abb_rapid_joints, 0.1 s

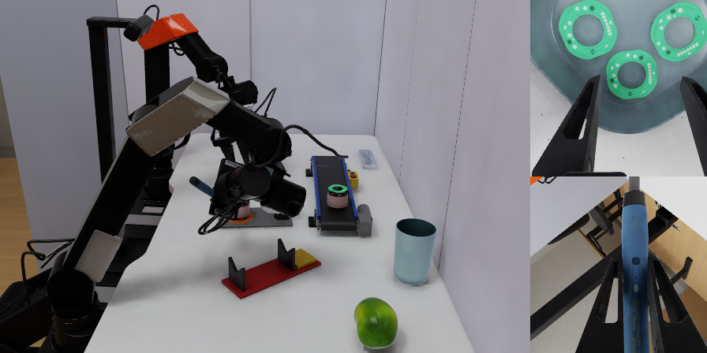R joints 11 117 -87 85 55 -6, 222 -145 121, -43 75 -50, -17 -62 -77, 15. L joints -31 88 -50 27 2 0, 243 200 48, 27 -15 -95, -48 -88 1, 51. Camera 354 -1099 573, -3 92 -40, 100 4 0
T_ROB_R: MoveAbsJ [11.0,116.5,-87.2,84.9,54.7,-6.0], vmax, fine, tool0;
T_ROB_R: g_MoveTo 14.6;
T_ROB_L: MoveAbsJ [-30.5,88.3,-49.7,27.0,1.9,0.4], vmax, fine, tool0;
T_ROB_L: g_MoveTo 50.9;

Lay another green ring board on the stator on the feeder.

T_ROB_R: g_MoveTo 0.0;
T_ROB_L: MoveAbsJ [-30.1,88.6,-49.5,26.7,1.9,0.5], vmax, fine, tool0;
T_ROB_L: g_MoveTo 50.5;
